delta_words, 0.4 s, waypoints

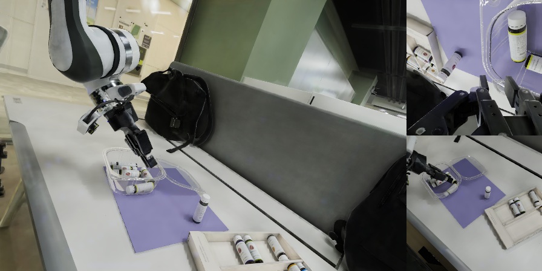R -63 249 526, 74 68 -4, -38 47 79, 27. Camera 345, 9 24 97, 94 -34 0

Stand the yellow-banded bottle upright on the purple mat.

R left 8 down 13 away 3 tipnear 2 ccw 11 tipleft 3 close 1
